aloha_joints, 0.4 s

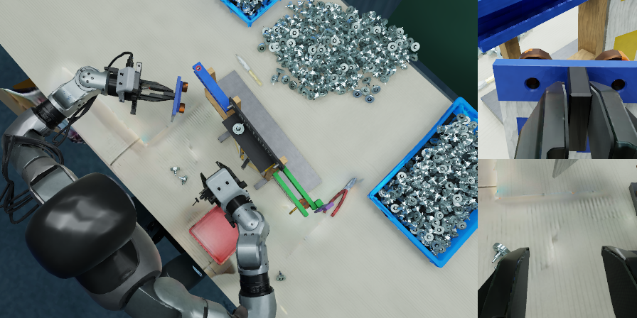R joints -44 -58 30 -28 48 32 40, 236 -8 147, 11 88 -47, 99 -13 -1, 37. L joints 1 65 14 -10 -51 6 -49, 284 189 160, 63 -75 -23, -78 -63 -8, 10. Camera 201 -133 1013, 11 12 -99, 72 -69 0
[0.018, 1.130, 0.242, -0.167, -0.896, 0.109, -0.855, 0.12, -0.769, -1.009, 0.517, -0.495, 0.832, 0.563, 0.696, 0.45]

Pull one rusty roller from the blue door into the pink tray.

[-0.036, 1.160, 0.192, -0.280, -0.860, 0.190, -0.951, 0.00, -0.799, -0.991, 0.541, -0.484, 0.824, 0.564, 0.717, 0.46]
